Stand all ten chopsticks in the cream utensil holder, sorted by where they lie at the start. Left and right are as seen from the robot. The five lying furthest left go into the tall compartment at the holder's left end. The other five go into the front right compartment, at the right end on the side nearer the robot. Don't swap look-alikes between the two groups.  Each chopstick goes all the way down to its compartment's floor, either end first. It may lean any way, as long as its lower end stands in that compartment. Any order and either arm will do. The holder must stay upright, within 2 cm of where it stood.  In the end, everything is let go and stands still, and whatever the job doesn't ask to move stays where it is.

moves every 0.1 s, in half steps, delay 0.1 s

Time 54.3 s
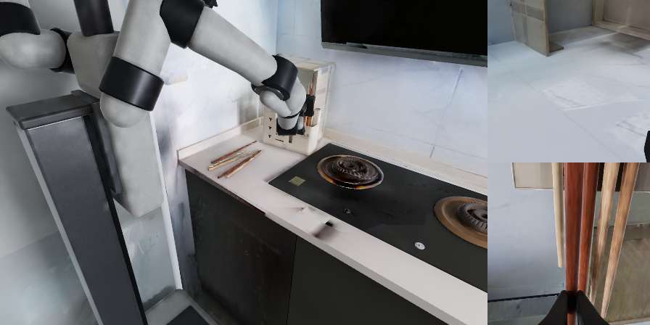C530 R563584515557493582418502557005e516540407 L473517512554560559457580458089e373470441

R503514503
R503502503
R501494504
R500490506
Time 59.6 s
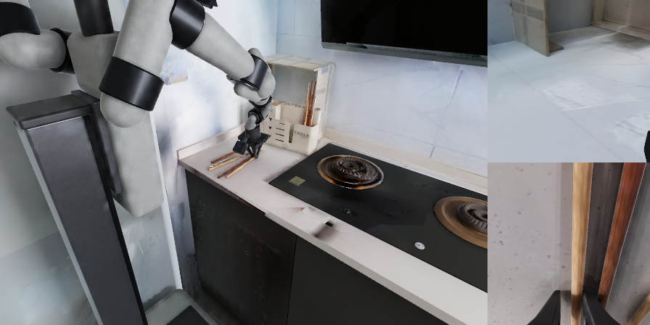C530 R511640504509599513417501556013e502541430 L473517512554560559457580458089e373470441

R500502500499502499487
R500502500499502499487
R496502501
R496502501
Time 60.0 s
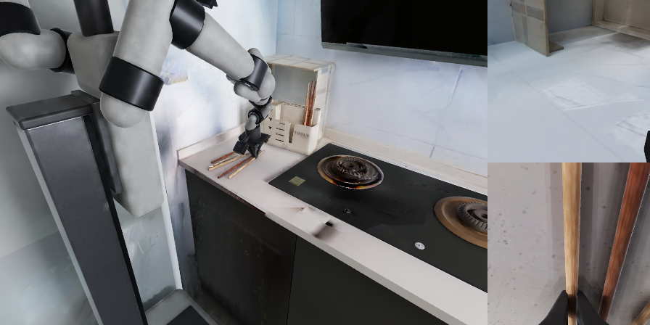C530 R511640504510599512417502556004e502541430 L473517512554560559457580458089e373470441

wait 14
R499490501
R501478504
R506450503503500497496
R507424504506500494496
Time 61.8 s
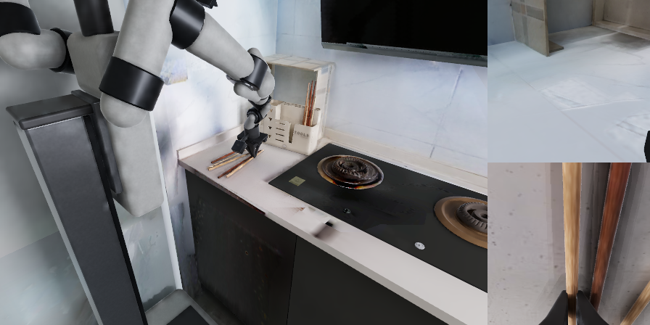C530 R509639504509599513417500556004e503539429 L473517512554560559457580458089e373470441

R521396507522500482496
R532382508536502471496
R532372510536502471496
R538370516533504474496
